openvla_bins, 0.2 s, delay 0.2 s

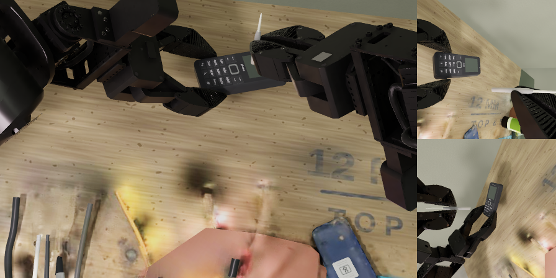R 58 -103 757, -50 -28 82, -80 51 -32, 6. L 9 -81 894, 73 7 68, 22 92 -32, 52. Camera 853, 9 -39 -92

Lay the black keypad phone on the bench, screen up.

128 128 128 128 128 128 0 128 129 129 128 128 127 128
